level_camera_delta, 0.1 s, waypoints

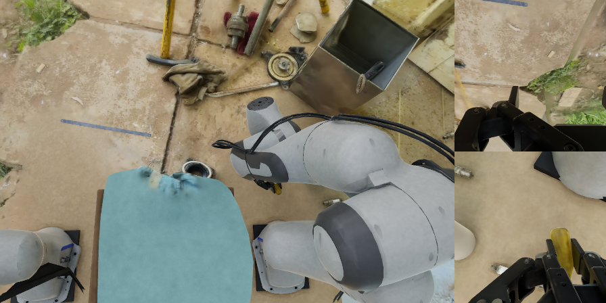R 263 967 157, 31 82 -48, -85 1 -53, 22. L -500 641 305, -2 88 48, -100 -1 -2, 88. Camera 1029, 10 96 27, 99 -11 0

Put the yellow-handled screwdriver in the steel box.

R495476491500498502478 L500500500500500500501
